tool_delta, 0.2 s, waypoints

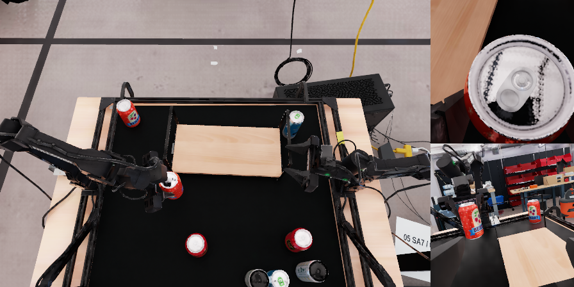R 215 836 333, -97 -9 23, 21 17 96, 80. L -155 883 265, 67 73 11, 15 0 -99, 66. Camera 1045, -1 91 42, 100 1 0

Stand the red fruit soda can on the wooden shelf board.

L512501503501501500459
